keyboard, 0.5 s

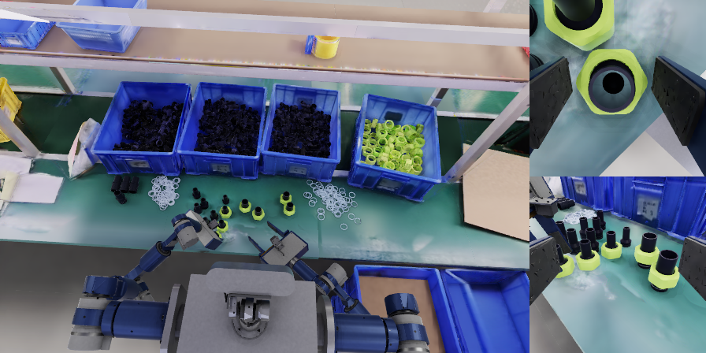R 14 1108 475, -65 26 72, 74 -1 67, 85. L -170 1210 505, 25 94 23, 66 1 -75, 57. Camera 1246, 2 84 55, 100 -3 0

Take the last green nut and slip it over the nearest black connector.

L> a9 r24 s2 z10
